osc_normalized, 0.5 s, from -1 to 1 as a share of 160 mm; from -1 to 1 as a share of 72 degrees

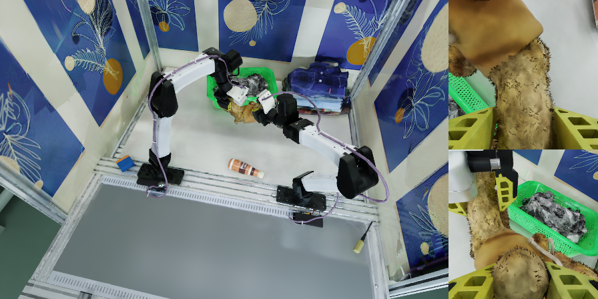R 270 -72 241, 68 64 -36, 73 -65 23, 33. L 298 42 215, 4 -31 -95, -87 46 -18, 45. Camera -502 -85 981, 58 12 -81, 20 -98 0

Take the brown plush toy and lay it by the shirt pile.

[0.005, -0.024, -0.017, -0.001, 0.000, -0.007, 1.00, -0.004, 0.013, 0.040, -0.002, -0.003, 0.000, -0.79]
